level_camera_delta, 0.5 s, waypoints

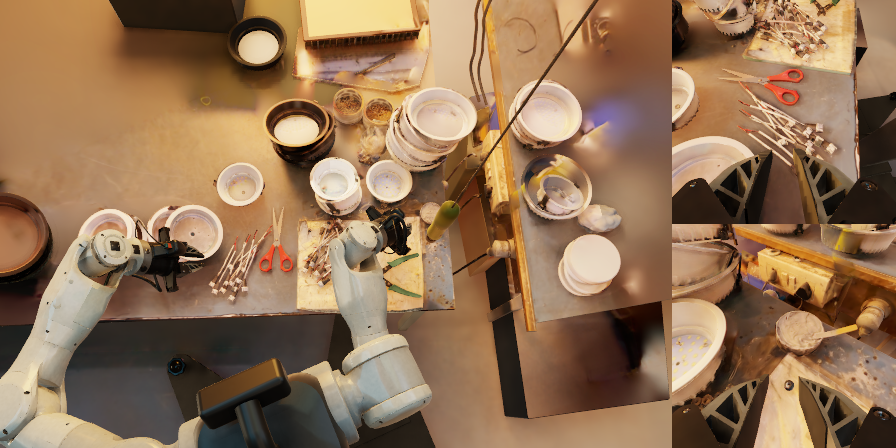R 172 1337 432, 57 68 47, 63 1 -78, 24. L -327 1249 309, 60 79 13, 22 0 -98, 17. Camera 1377, 0 95 31, 100 0 0

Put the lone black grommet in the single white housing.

R502509496497502501495 L500500500500499499501
